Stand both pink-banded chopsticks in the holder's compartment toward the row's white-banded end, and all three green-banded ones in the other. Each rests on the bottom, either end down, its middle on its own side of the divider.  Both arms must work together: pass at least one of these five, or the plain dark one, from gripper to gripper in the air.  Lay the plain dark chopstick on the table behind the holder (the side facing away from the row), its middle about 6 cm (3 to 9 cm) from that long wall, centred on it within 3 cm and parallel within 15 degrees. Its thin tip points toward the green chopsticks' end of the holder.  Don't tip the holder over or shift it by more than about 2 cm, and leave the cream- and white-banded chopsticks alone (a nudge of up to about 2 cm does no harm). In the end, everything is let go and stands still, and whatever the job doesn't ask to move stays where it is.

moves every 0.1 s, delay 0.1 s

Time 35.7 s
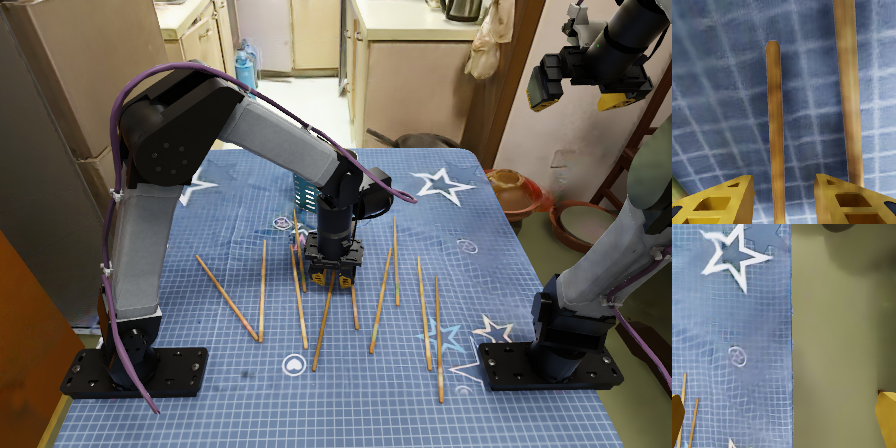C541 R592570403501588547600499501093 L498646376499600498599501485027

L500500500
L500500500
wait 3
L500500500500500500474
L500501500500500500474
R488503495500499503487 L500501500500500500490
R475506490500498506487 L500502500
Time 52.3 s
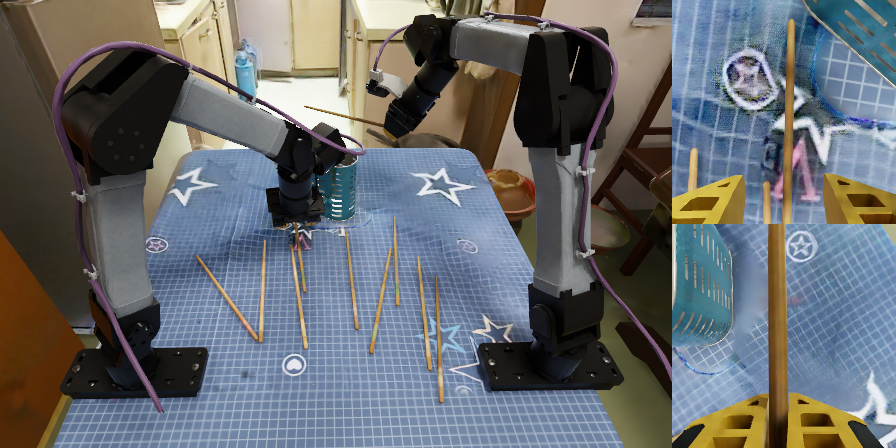C541 R528605446461588527552497585005 L479635408491592537598501520036

R494495492496498503496
R495495492496498503496 L501502502
R494496492496498503496 L501505502
R494496492496498503496 L501508503
R495495492496498503496 L501509504
R495496492496498503496 L502510505
R494496492496498503496 L502507505
R494496492496498503496 L501508505
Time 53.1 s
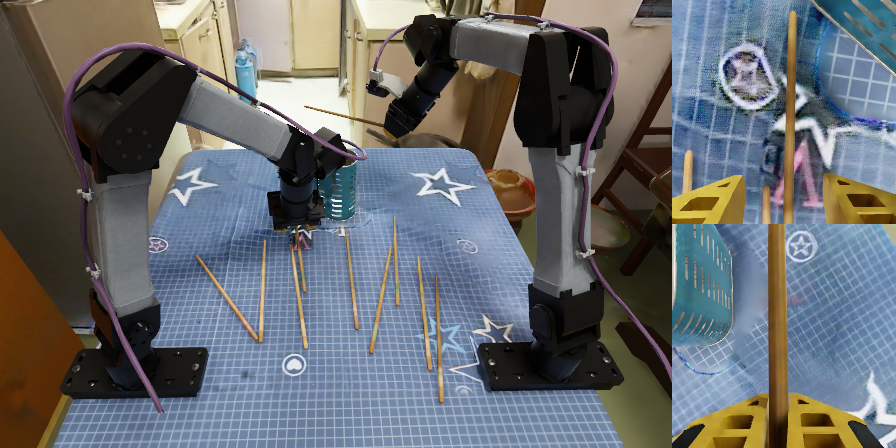C541 R528605446461588527552497585005 L479638408490593536598503520036

R495496492496498503496 L500509504
R494496492496498503496 L500511503
R494495492496498503496 L498513502
R495496492496498503496 L497515500
R495495492496498503496 L496516499
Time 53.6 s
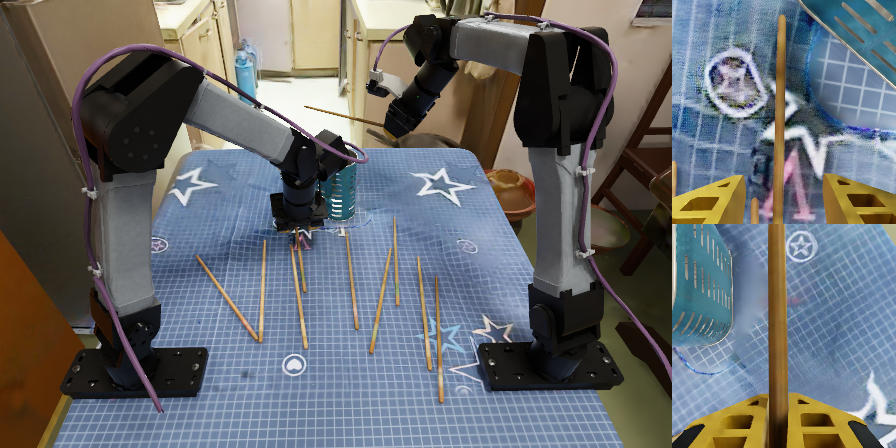C541 R528605446460588527552497585005 L480639409491592538598501520036

R494496492496498503496 L495517498
R494496492496498503496 L495515499
R495495492496498503496 L495515499
R495495492496498503496 L496515499
R494496492496498503496 L495516499
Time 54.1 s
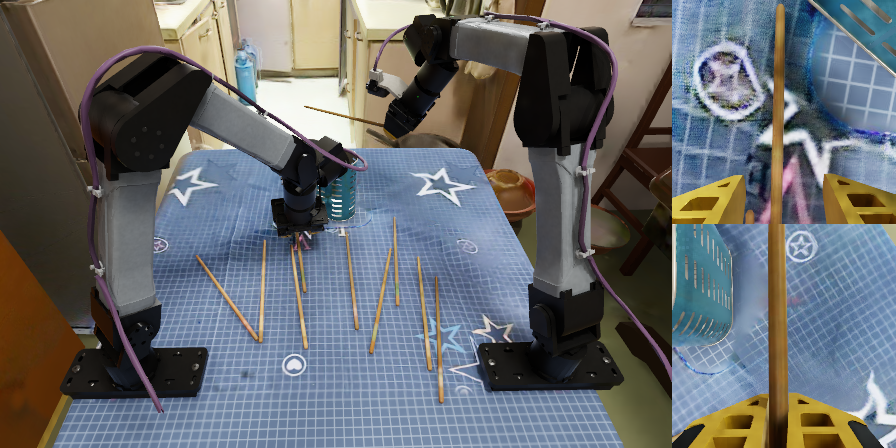C541 R528605446461588527552497585005 L480642409491592538598501520036

R495496492496498503496 L495517498
R495495492496498503496 L495517498
R494496492496498503496 L495516498
R494495492496498503496 L500500500
R495495492496498503496 L500500500500500500500
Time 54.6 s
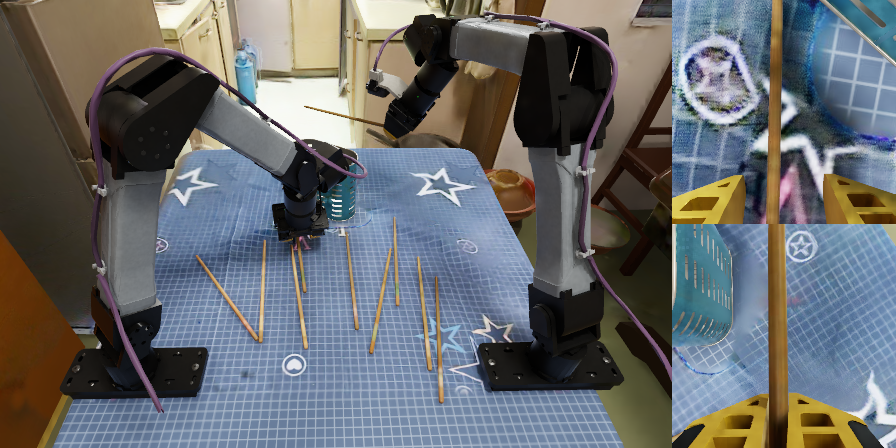C541 R528605446460588527552497585005 L481645409492592538598500520036

R494495492496498503496
R495496492496498503496
R493510493495498503496 L500501500500500500464
R492525494495498503496 L499501500500500500464
R492526494495498503496 L499502499500500500485
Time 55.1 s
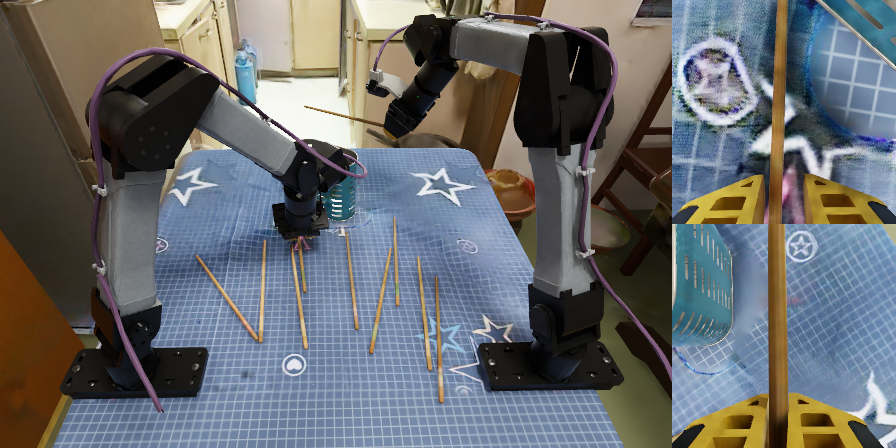C541 R528606446461588527552497585005 L481645410492592539598500520010

R490534495495498504496 L499502499
R488535499498498505496 L499502499
R488535500498498505496 L499503499
R487539501498498505496 L499503499
R486540503499498505496 L499503499
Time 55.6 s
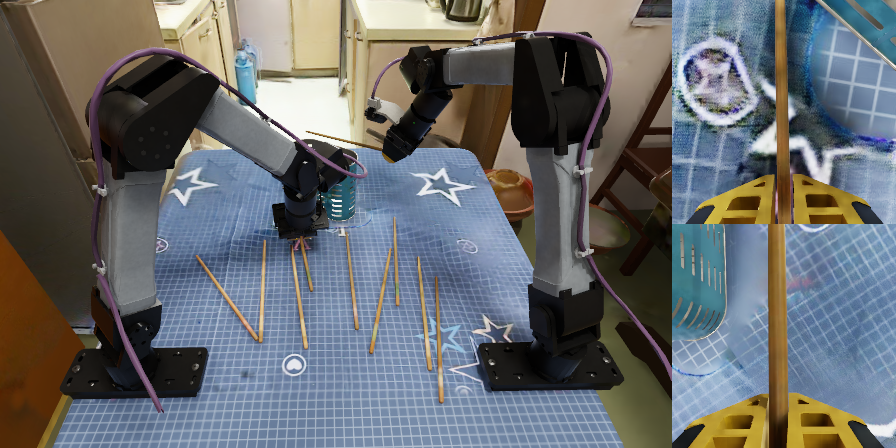C541 R529620445461589523552500586005 L481645410492592539598500520005

R486538501499498505496 L499504499
R485539501499498505496 L499501499
R484539501499498506496 L499498499
R484530500499497506496 L499497499
R484528499498497506496 L500489497
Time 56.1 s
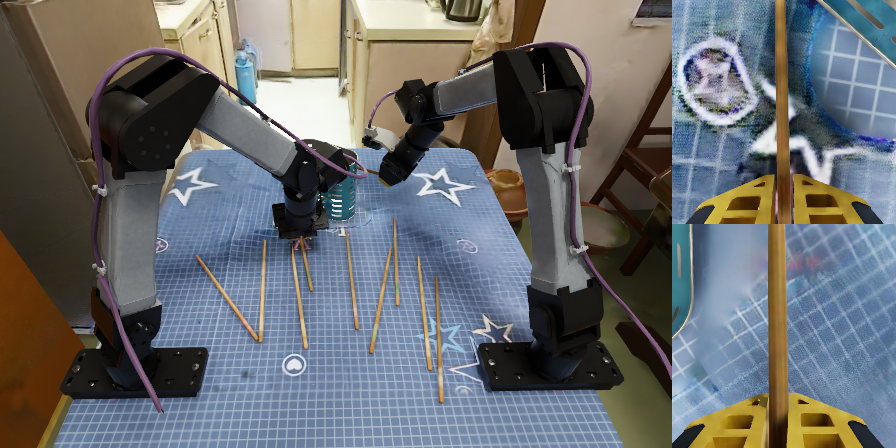C541 R528637446461589523552500586005 L481645410492592539598500520005

R484526499498497506496 L500480495
R484521498498498505496 L504472484
R486518495497498505496 L506465474500501499497
R487510493497498504516 L509467464
R488507492497498504516 L508474459
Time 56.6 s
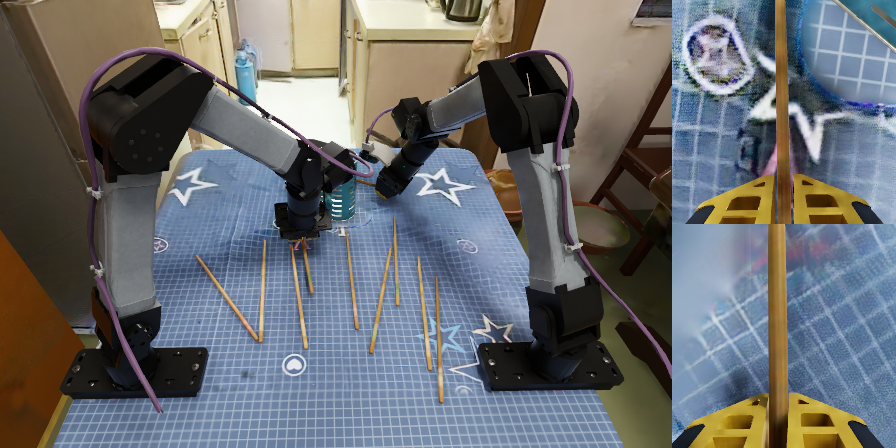C541 R527645448460588524551500586006 L483641404492592537599502517005

R488506490496498504513 L504491457
R489506490495498504500 L499505454499497501497
R494496485494499503500 L495518460499496502497
R499485480494500503500 L495524467499496501497
R502478475491507501500 L495523481500496499497
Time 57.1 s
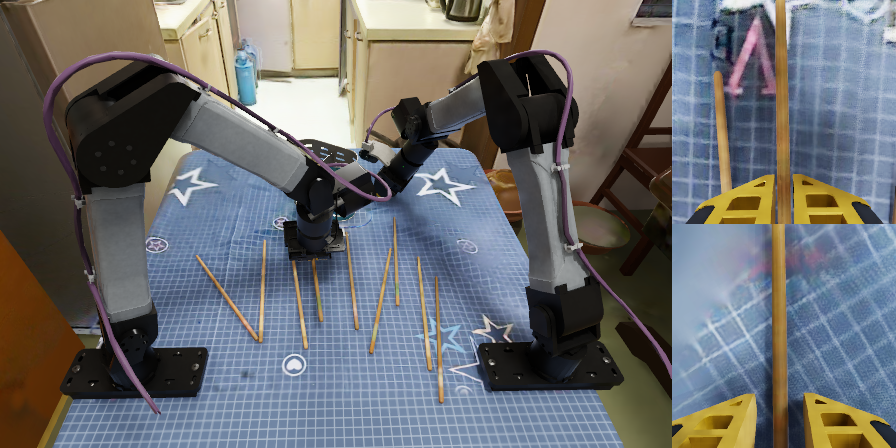C541 R526645448459588525551499586019 L488641388493593537599502514005

R506471470488514499500 L496522491501496498497
R508465468487520498500 L497516498501496498515
R508462468487523496500 L497510500501497499515
R507466465487524495505 L497507499500498500511
R508472463486525495505 L495507498
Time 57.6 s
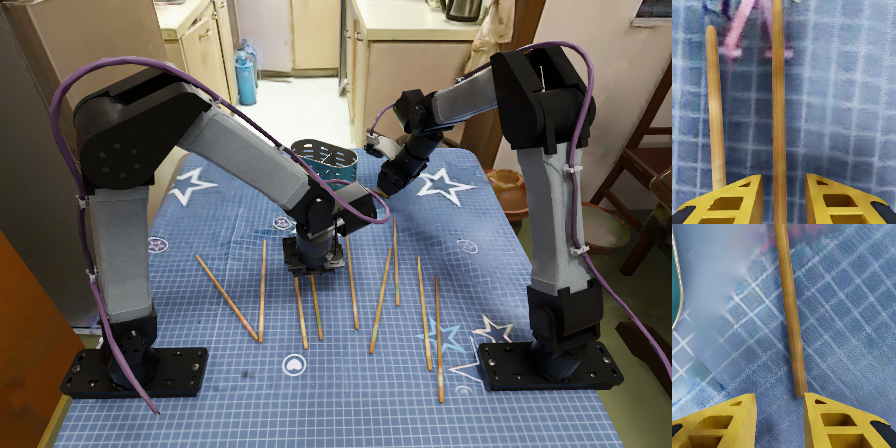C541 R529638442465591523565505576020 L488645385493592538599501516017

R509479460485526494505 L494499498495499500500
R511481459485527494500 L494491498491499499500
R510483459486527493500 L495481502485499498500
R510484459486527493500 L496472505480499497500
R509486461486527493500 L494472511477500496500
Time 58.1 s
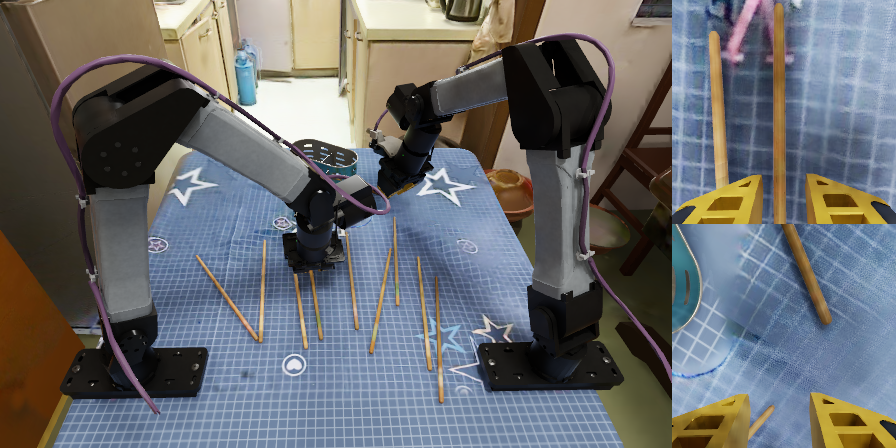C541 R531634432477596519584509554026 L488643386493594533598501518018

R509488461486528493500 L491477510474502496500
R509490463487527493500 L487490510472503498505
R509491466488524493500 L487500507473504499505
R508490470490521494500 L489506503475505499500
R508489476493515495500 L492504494480505499500
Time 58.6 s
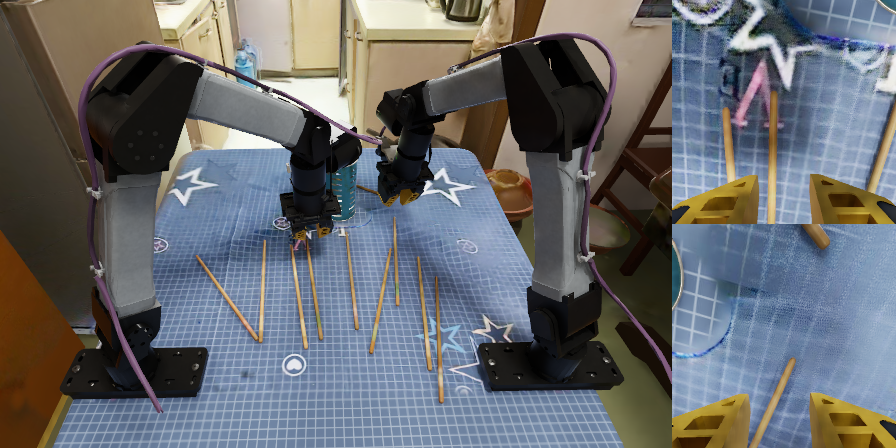C541 R532634423488599512596508528026 L487635398498599512598500520022

R507491476492516495500 L495501490486504498500
R507492475491517494500 L497499487490503498500
R506493475491516494500 L498500488492501498500
R506495477492514494500 L498499490493501498500
R505497480492512494500 L498499492494500498500
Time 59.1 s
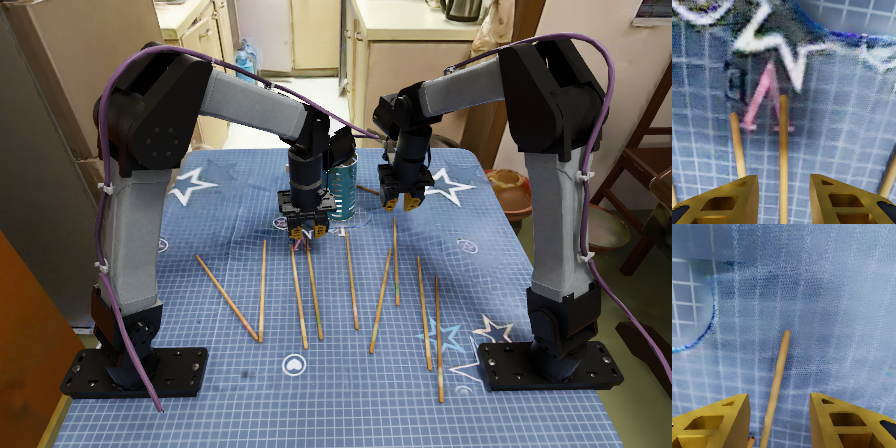C541 R533635419493600507599506510026 L486636398498600503598502517022

R505500482492511494500 L498499492494500499500
R505502482492511494500 L498499492494500498500
R505504483492511494500 L498499492494500498500
R505504484492508495500 L499499493494500498500
R505503484492506495500 L499499493494500498500
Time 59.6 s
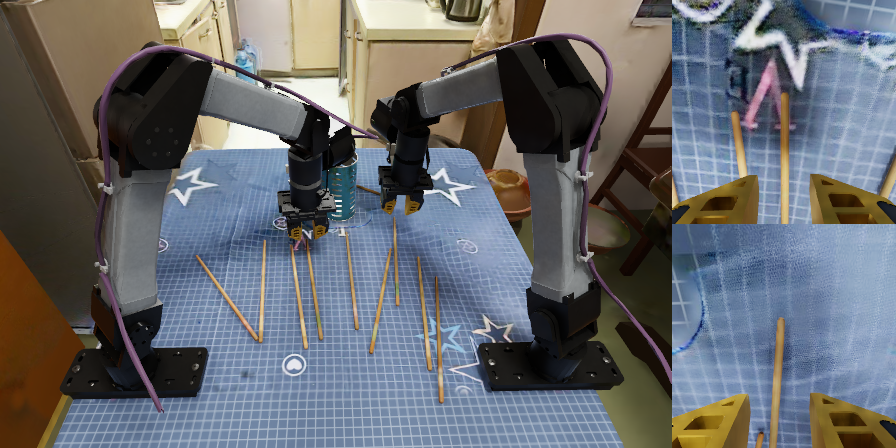C541 R533636417495600505600505499026 L485636398497600503599502517022

R505501485493503495500 L499499493494500498500
R505500485493503495500 L499499493494500498500
R504499486494502495500 L499499493495500498500
R504499486494502495500 L499499494495500498500
R504499486494502495500 L499499494495500498500
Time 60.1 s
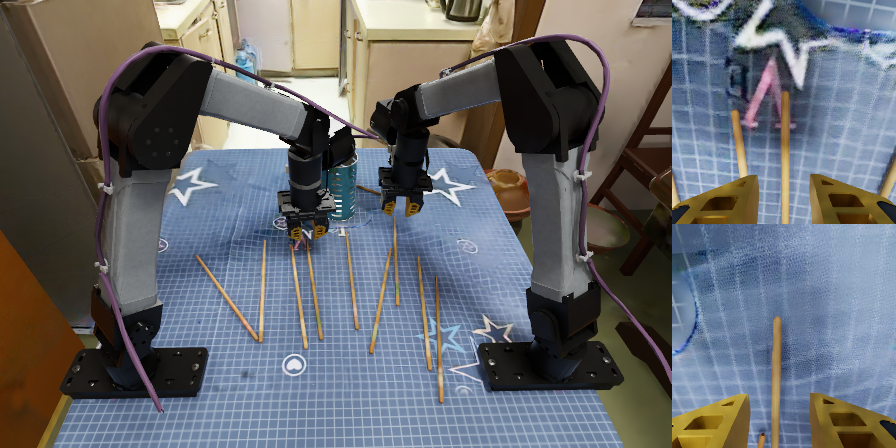C541 R533636417496600504600504496026 L485636398497600503599502517022

R504499486494501495500 L499499494495500498500
R504499486494501495500 L499499493495500498500
R505499486494501495500 L499500493494500498500
R505499486494501495500 L499499494495500498500
R505499486494501495500 L498499495496500499500
R505499486494501495500 L498499496496500499500
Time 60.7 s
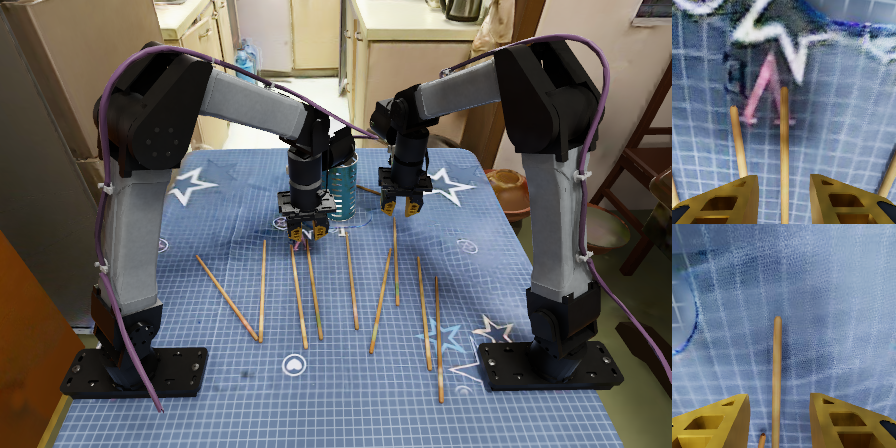C541 R533636417496600504600504496026 L486636397498600501599502517022

R505499486494501495500 L498499496496500499500
R504499488494501496500 L498499496496500499500
R503499491496501497500 L499499497496500499500
R503498495497501498500 L499499497496499499500
R502498496 L499500497497499499500
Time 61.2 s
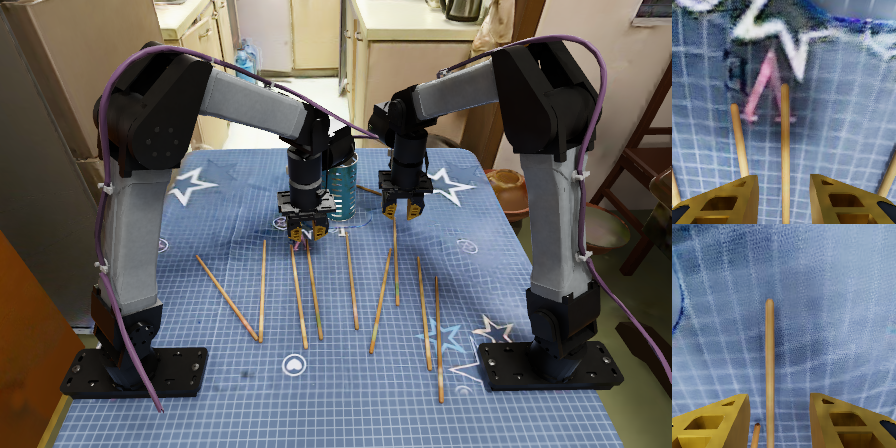C541 R534637414499600501600501495026 L486635397498600500599502516022

R502498497 L498501497
R501498498 L498502497
R501498498 L498502497
R501498498 L498502497
R501499498 L497502497
R501499498 L497502497
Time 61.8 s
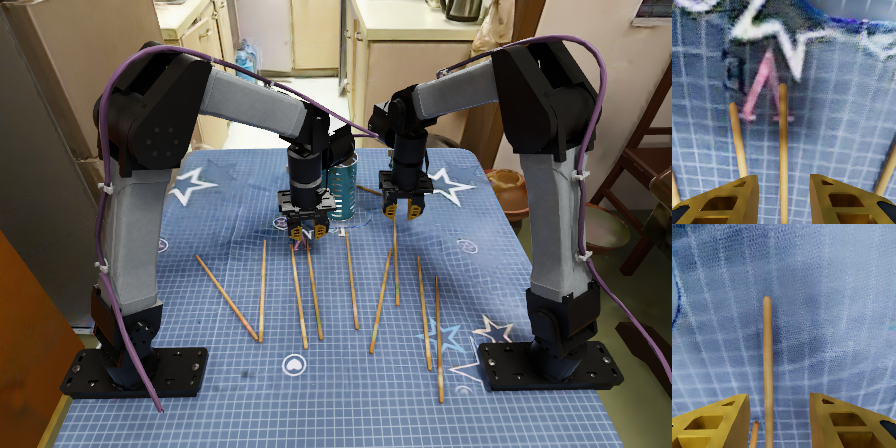C541 R534636414500600500600500495026 L486635397499600500599501516022

R501498498 L497502497
R501498498 L498502497
R501498498 L498502497
R501498498 L498504496
R501498498 L498507495
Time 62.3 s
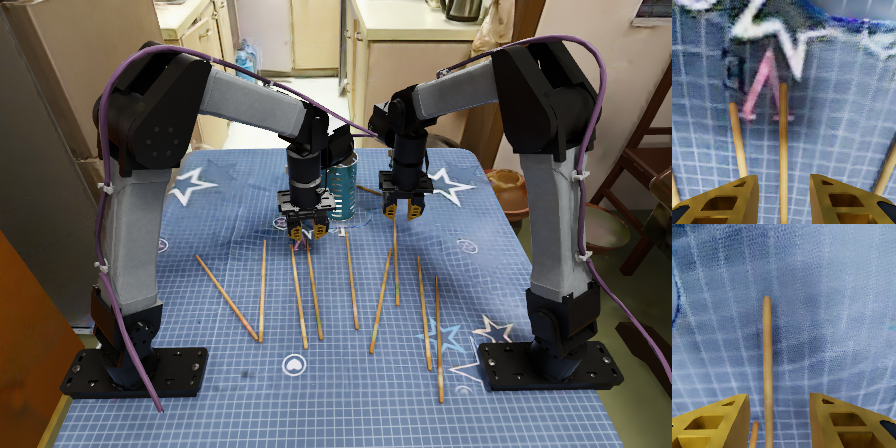C541 R534636414500600500600500495026 L486635397499600499599501517022

R501499498 L497510495498501500500
R501500498 L497513494
L497515493
L499513496
L501513498
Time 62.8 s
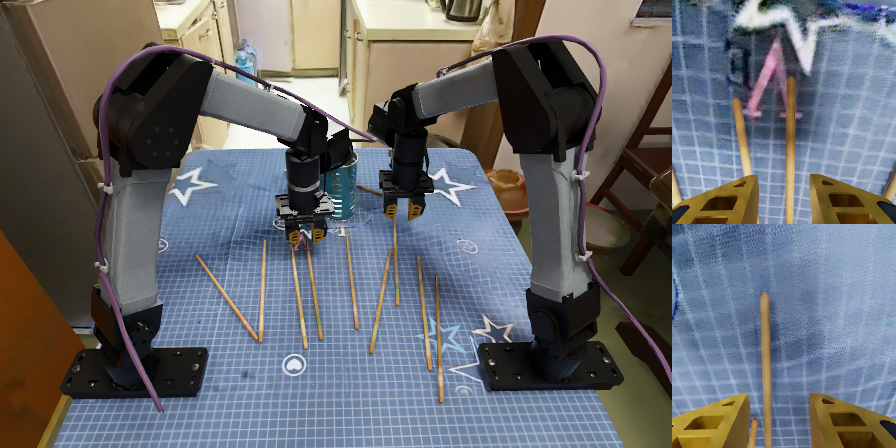C541 R535636414500600499600500495026 L485637395498600498599502516022

L502513499
L501515499
L501516498
L501516498
L501515499
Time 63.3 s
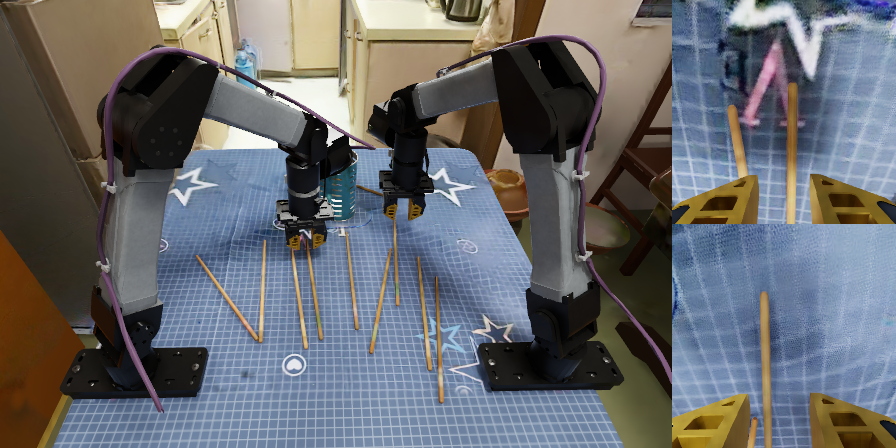C541 R535636414500600499600500495026 L485640395498600497599502516022

L501515499
L501514499
L501514498
L501515498
L501515498
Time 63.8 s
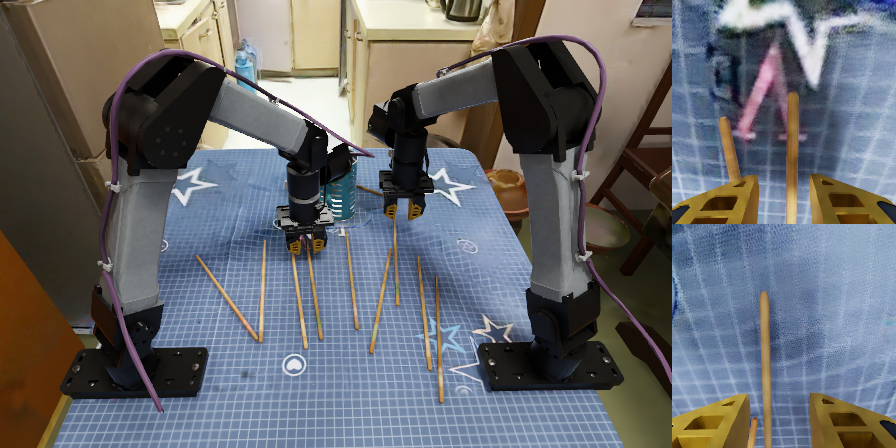C541 R535636414500600499600500495026 L485644395498600498599502516022

L501516498
L501515498
L501515498
L500500500500500500500
L500500500
L501499501
hold
L501500501500500499478
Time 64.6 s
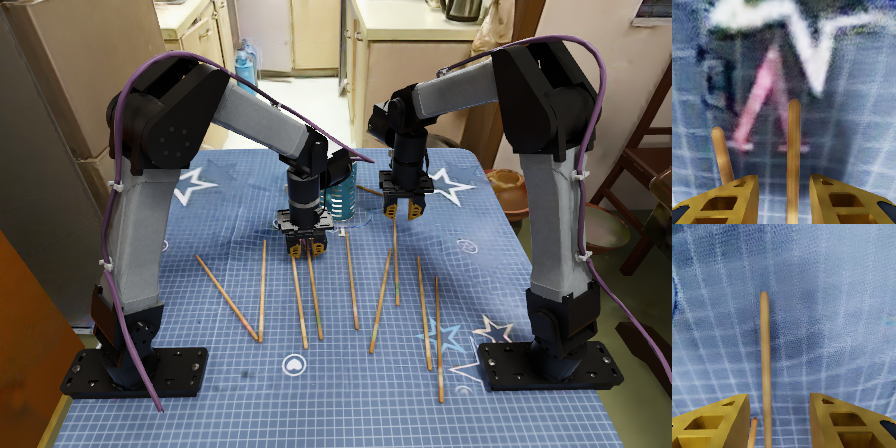C541 R535636414500600499600500495026 L485646395498600498599502516022

L501501501500500499478
L501501501500500500492
L501502501
L501502501
L501502501
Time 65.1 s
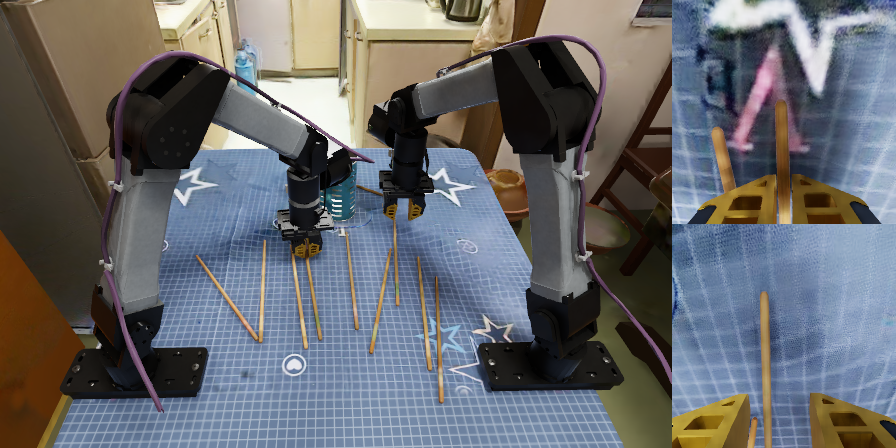C541 R535636414500600499600500495026 L485646395498600498599502516003

L501499501
L501496501
L500482500
L499469499
L498449501505503497498
L497433503510506494498
L497420507516509491498
L498415513521511489498
